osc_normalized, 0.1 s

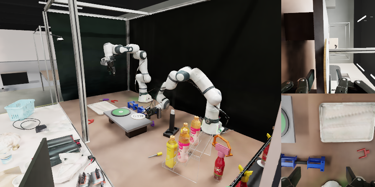R 502 -445 448, -15 -4 -99, 4 -100 3, 87. L 423 48 106, 100 4 -1, 1 0 100, 47. Camera 1284 1222 755, -56 -78 -28, -82 58 0

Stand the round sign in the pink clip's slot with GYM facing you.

[0.000, 0.000, 0.000, 0.000, 0.000, 0.000, -0.99, 0.001, 0.001, -0.003, 0.000, 0.000, 0.000, 0.85]
